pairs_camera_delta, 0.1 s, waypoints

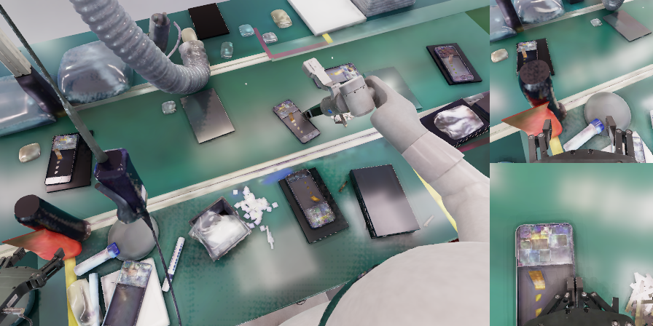R 197 -161 959, -30 -1 95, 83 -49 26, 2. L -393 177 558, 3 -46 89, 100 1 -2, 70. Camera 789, 0 -47 -89

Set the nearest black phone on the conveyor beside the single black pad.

R: position x=+0 y=-5 z=-10 rotation rx=+0.1 ry=+0.0 rz=+0.3 grip=-2
